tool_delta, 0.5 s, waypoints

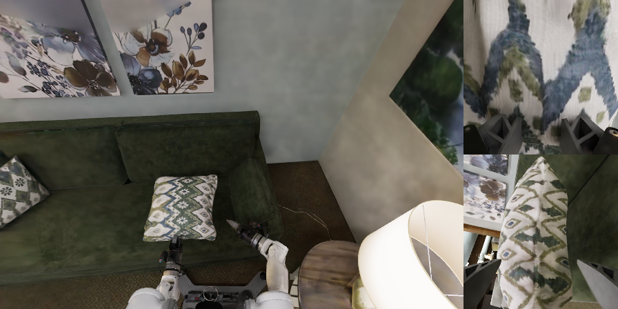R 30 1175 488, -77 21 60, 31 95 8, 87. L -259 1240 460, 1 4 100, -18 -98 4, 25. Camera 1470, 3 76 65, 100 -3 0

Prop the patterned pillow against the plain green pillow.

R505499515505498506500 L472514511497493498475
